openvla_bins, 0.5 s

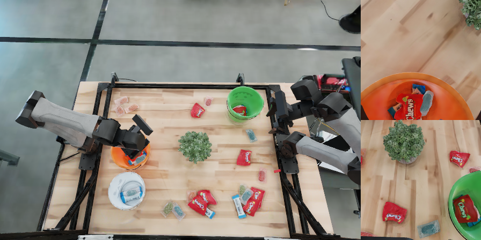R 368 16 910, -67 28 69, 4 -91 41, 74. L -196 132 954, 32 18 93, 66 66 -36, 49. Camera 1045, -1 -41 -91

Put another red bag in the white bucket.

128 128 128 128 128 128 254 155 82 115 134 118 125 251
